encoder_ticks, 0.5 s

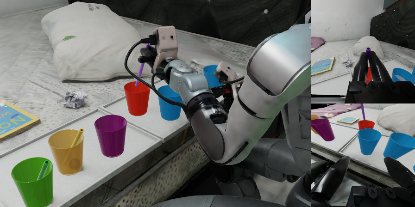R joints -1 -3 10 -13 0 22 16, 297 -80 78, 83 39 -38, 43 -90 0, 78. L joints -34 8 -17 -5 -4 21 7, 408 14 219, 95 -29 6, -29 -96 -5, 8. Camera -181 583 513, 61 -63 -48, -71 -70 0
2034,2010,2158,1899,2050,2301,2232,78,1661,2142,1859,1993,2002,2286,2133,8

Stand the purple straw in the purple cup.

2034,2010,2158,1899,2050,2301,2232,78,1802,2185,1891,1718,2029,2413,2210,0
